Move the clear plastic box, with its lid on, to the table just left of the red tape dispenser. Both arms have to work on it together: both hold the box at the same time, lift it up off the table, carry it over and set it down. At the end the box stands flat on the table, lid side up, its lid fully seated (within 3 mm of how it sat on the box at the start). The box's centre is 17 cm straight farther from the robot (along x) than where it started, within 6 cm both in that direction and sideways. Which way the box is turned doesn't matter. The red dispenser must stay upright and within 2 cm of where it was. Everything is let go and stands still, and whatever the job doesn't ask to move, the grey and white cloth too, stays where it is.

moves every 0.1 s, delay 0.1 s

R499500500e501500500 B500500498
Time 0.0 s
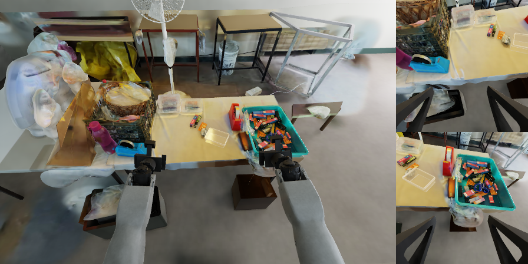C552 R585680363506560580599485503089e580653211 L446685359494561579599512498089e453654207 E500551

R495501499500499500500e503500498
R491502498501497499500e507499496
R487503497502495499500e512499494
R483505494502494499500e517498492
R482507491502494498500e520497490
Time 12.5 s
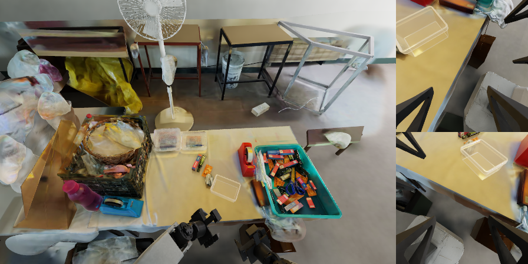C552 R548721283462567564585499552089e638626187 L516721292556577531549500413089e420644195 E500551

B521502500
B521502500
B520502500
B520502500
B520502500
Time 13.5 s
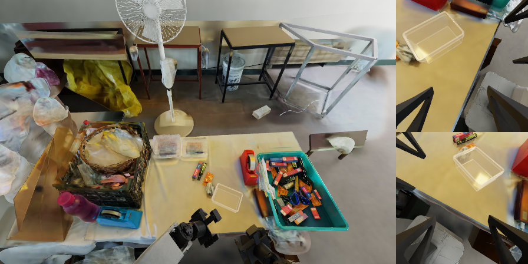C552 R548721283462567564585499552089e638626187 L516721292556577531549500413089e420644195 E500551

B521502500
B521502500
B521502500
B520502500
B520502500
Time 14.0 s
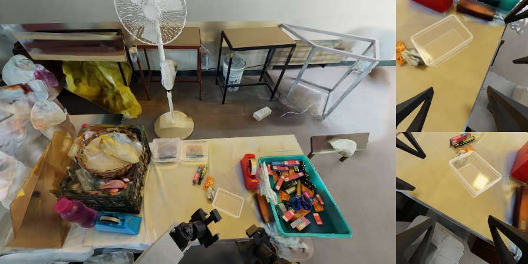C552 R548721283462567564585499552089e638626187 L516721292556577531549500413089e420644195 E500551

B520502500
B520502499
B520503500
B520503500
B520503500
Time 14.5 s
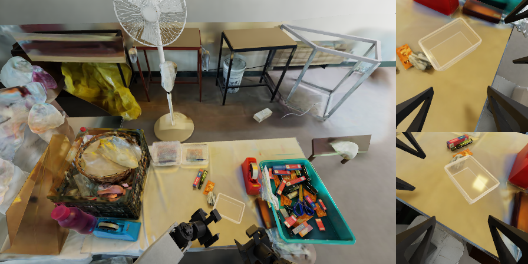C552 R548721283462567564585499552089e638626187 L516721292556577531549500413089e420644195 E500551

B520502500
B521502500
B521502500
B521502500
B520502500
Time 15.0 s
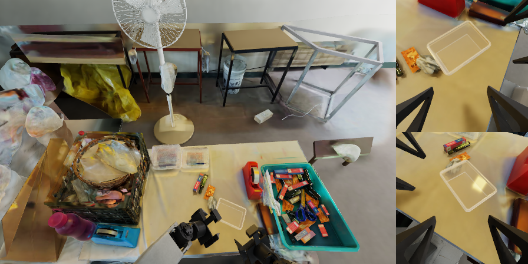C552 R548721283462567564585499552089e638626187 L516721292556577531549500413089e420644195 E500551

B520502500
B520502500
B520502500
B520503500
B520503500
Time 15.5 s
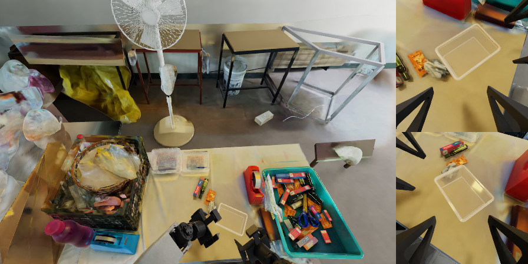C552 R548721283462567564585499552089e638626187 L516721292556577531549500413089e420644195 E500551

B520503500
B521502500
B516502500
B511501500
B506501500
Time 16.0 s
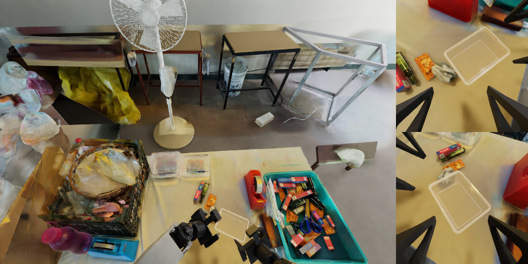C552 R548721283462567564585499552089e638626187 L516721292556577531549500413089e420644195 E500551

hold
hold
hold
R503501493500500501495 L501501495499500500495
R506502487500500501495 L502501491499500500495
R509513480499500500495 L505510487500501500495
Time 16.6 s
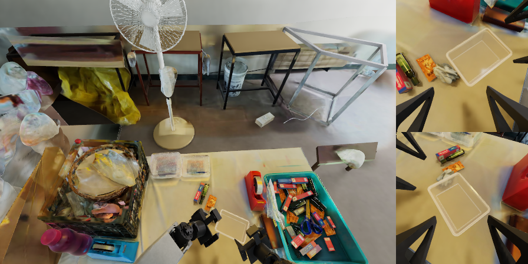C552 R549721282461566564585500552086e638626187 L516720292556577531549500413086e420645195 E500551

R510522478499500500495 L506520484500501500495
R505528487499501500495 L507528488499500500495
R500529494499500500495 L508528494499500500495
R494517500500500500495 L509517500500500500495
R491511505500500501495 L509512504500500500495
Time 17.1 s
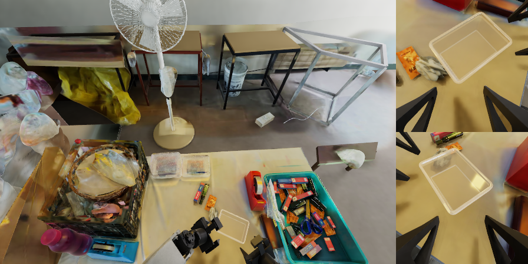C552 R553733275463568563586500551076e637627185 L519732285556577528547498412075e423646194 E500551

R493510509500500501495 L508510508501499500495
R495511509 L507510508501499500495
R494508508 L508508506501499500495
R492506506 L508507504500500500495
R493505506 L509505504500500500495
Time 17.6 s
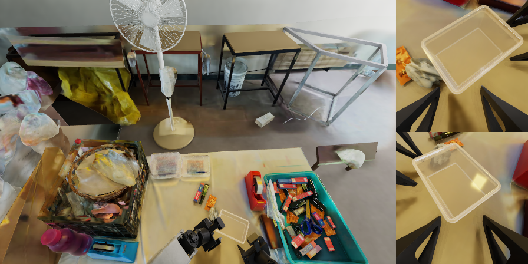C552 R552736278463568564586500551071e633630186 L521736288556577530548499412066e427647196 E500551

R494504506 L508503506501500500495
R492502506501500500495 L508502503501500500495
R490501505501500500495 L509501499500500500495
R490500503500499501495 L507500498500500500495
R495500502500500500495 L504500500500500500495
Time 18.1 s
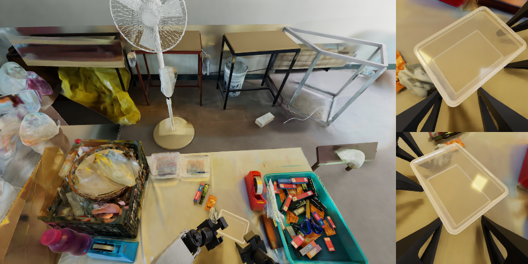C552 R549738281462567564586500551066e631632188 L524737288556577529548499412056e430648197 E500551

R499500502500500500495 L501500501500499500495
R499500501500500500495 L501500501500499500495
R498500500500500500495 L502500500500500500495
R498499500500499500495 L502500500500500500495
R498499501500499500495 L502500499500500499495
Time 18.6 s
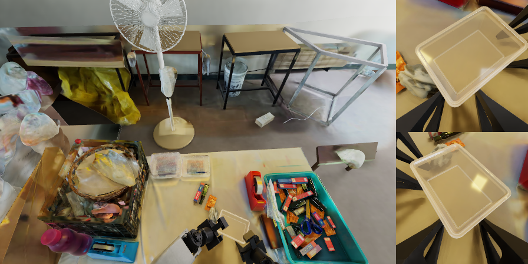C552 R549738281463567564586500550057e630633188 L524737289556577530548499412047e430649197 E500551

R498499501500500501495 L503500499500500499495
R498499500500500501495 L502500500500500500495
R497500499500499501495 L502499500500500500495
R497499498500499501495 L503499499500500499495
R497499499500500501495 L502500499500500499495
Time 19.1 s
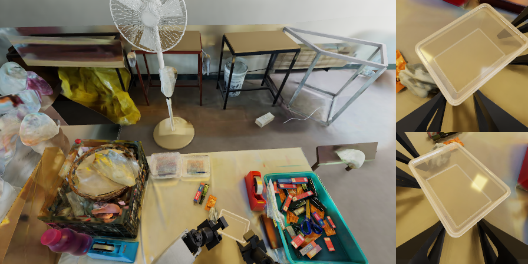C552 R549738281463568564586499550050e630633188 L524737289555578531549500413042e430649197 E500551

R497499499500500500495 L502499499500500499495
R497499499500500500495 L503498499500500499495
R497499499500500501495 L502499499500500499495
R496499499500499501495 L502498500
R496499499500499501495 L503498500
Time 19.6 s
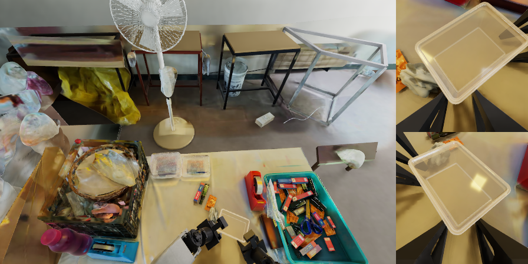C552 R550739281464568564586499550045e630633188 L523737289555578531549500413037e430649197 E500551

R497499499500499501495 L503498499
R497499499 L503499498
R497499499 L503499499
R497499499 L503498499
R497499499 L503498499
R497499499 L503499499
R497499499 L503498499
R497499499 L503499499
R497499499 L503499498
R496499499 L504499498
R495499500 L504499498
R496493500 L504492499
R496486501 L505486500
R495473508501504501500 L505473510500505499500
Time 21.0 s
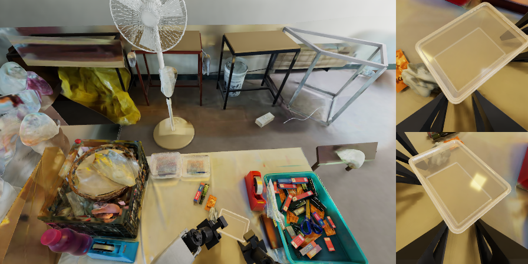C552 R550738281464568564586499551042e631633188 L523736290555578531549500413037e430648199 E500551

R494464515501507501500 L504466518500509499500
R491468521501511502500 L504470526499513499500
R489474525502512502500 L504476535501514499500
R489483521501511502500 L504486527501512499500
R487489519501511502500 L503492527500513499500
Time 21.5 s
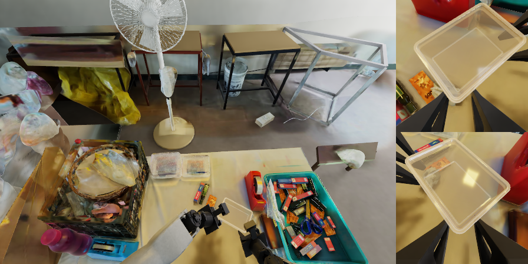C552 R549726289475568569593498536041e629633186 L525724302559577523535501406035e426647211 E500551

R488492523500513501500 L503497527499514500500
R491493521501510501500 L502499521498512500500
R490494527502511502500 L503498529500511500500
R496498532502513500500 L507503528500514499500
R497499528501512500500 L506504523499512500500
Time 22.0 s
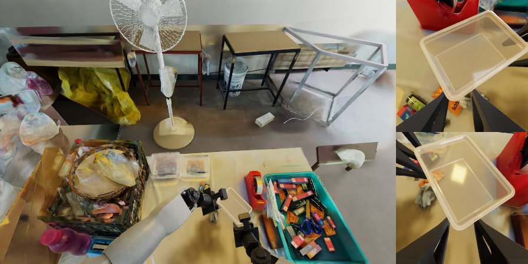C552 R546726296488569572598499518041e618640186 L525723315563577510515501401035e427645229 E500551

R493500529502511501500 L505505527499510500500
R496505531502512500500 L506511526499512500500
R497507529501511500500 L506513522499511500500
R496507527502509501500 L505512521499509500500
R499509525502508500500 L504515516499508500500
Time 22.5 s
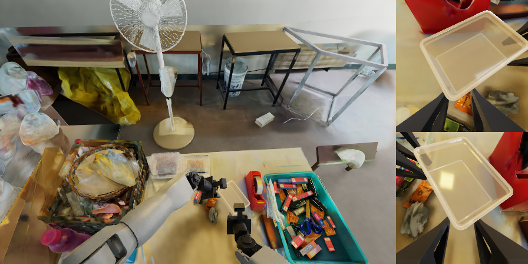C552 R543729307501568573600500500041e604647190 L527727330564577499497501400035e436642247 E500551

R501512521501507499500 L504517511499507500500
R502508519501506499500 L503515508499505500500
R503506516502503500500 L502513503498503501500
R504506513 L502512499
R504505510e491503504 L501512496
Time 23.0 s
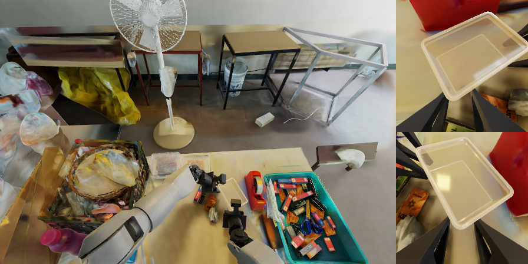C552 R542736312506568573600500492041e595650194 L528733336564577494489501401035e445640256 E500551

R504504510e491503503 L500512495
R502503509 L500511496
R502504508 L500511495
R503504509 L501510495
R503502508 L501508495
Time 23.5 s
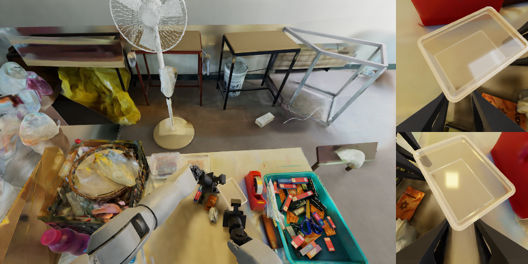C552 R542739314506568573600500491041e593651195 L527737338564577494489500401035e449640258 E500551

R503500507 L501506494
R503499506 L501504493
R503499506 L501504492
R503498506 L500504492
R503499506 L500504493
R503498506 L500504493
R503498506 L500504493
R503499506 L501504493
R505498502500500499518 L498503496499501500520
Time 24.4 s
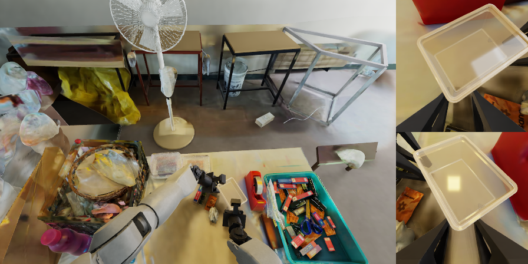C552 R542740315506568573600500491041e592651195 L528737338564577494489500401035e450640259 E500551

R508497499500501499518 L496503500499501500520
R508497498500501499523 L494501502500500500513
R509499496500501498513 L492499505
R509493490500500498508 L485490506500499501511
R509486484 L478484507500498501510
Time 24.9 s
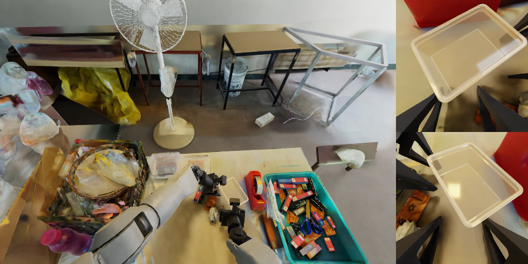C552 R540736314504567574600502492068e595650194 L529736336564576490486500401059e448639258 E500551

R510471484499496498512 L475469508500498501521
R512461487499492497512 L475458508501497502516
R515453494500491497518 L482450508501497501519
R516454497499492497512 L488449508501498500512
R514474499499496497507 L489471507501498501506
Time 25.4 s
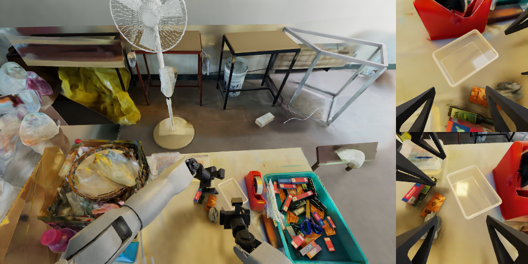C552 R539718310495566575600502505086e604646188 L525718336564576490486499401086e437638256 E500551

R512493499 L490491506
R512507498499501497500 L490503505501498502500
R509506498 L491503504
R509505498 L492502506
R510506498 L494501505
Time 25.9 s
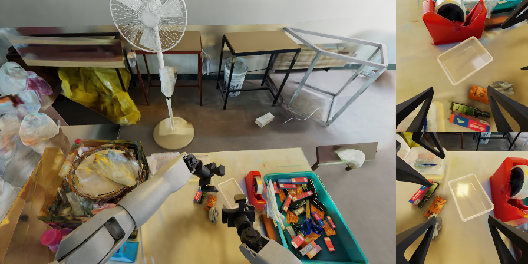C552 R540712310493566575600502508089e609644188 L524713337564576490486499401089e433638256 E500551

R507504499 L495501504
R505502499 L496501503
R503501500 L497500502
hold
hold
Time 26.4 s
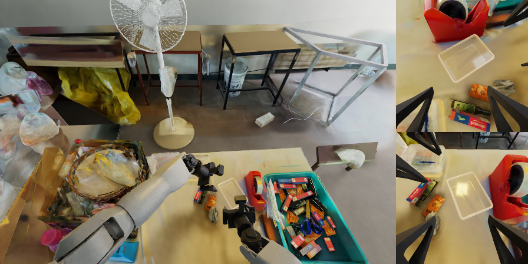C552 R541713310494567574600501507089e609644188 L523713337564576491487499401089e432637256 E500551

hold
hold
hold
hold
hold
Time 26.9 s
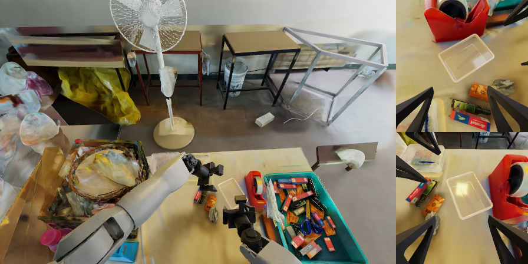C552 R541713310494567574600501507089e609644188 L523713338564577491487499401089e432637256 E500551

hold
hold
hold
hold
hold
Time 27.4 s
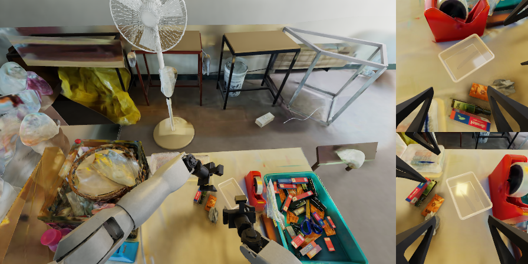C552 R541713310494567574600501507089e609644188 L523713338564577491487499401089e432637256 E500551

hold
hold
hold
hold
hold
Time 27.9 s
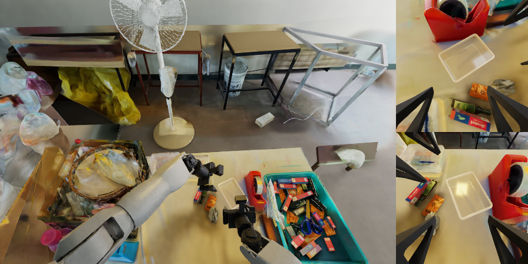C552 R541713310494567574600501507089e609644188 L523713338564577491487499401089e432637256 E500551

done
